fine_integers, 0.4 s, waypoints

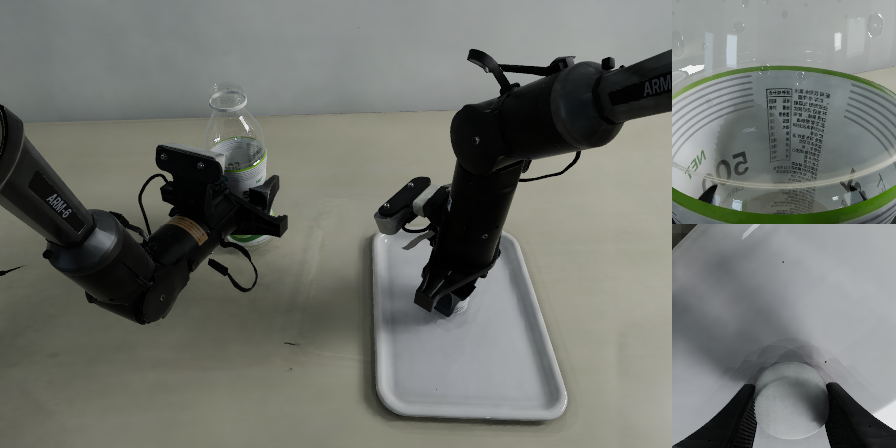R 308 -149 28, -2 0 -100, 74 -67 -2, 38. L 459 94 83, 90 -41 -15, -41 -91 -1, 55. Camera -13 0 470, 71 -2 -71, -4 -100 0
30834,-14930,2782,-28647,-12724,348,3831,45887,9380,8261,21492,-4684,18467,5544

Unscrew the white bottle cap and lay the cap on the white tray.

30826,-14930,1903,-28659,-12719,371,0,45898,9401,8255,21494,-4651,18454,1634
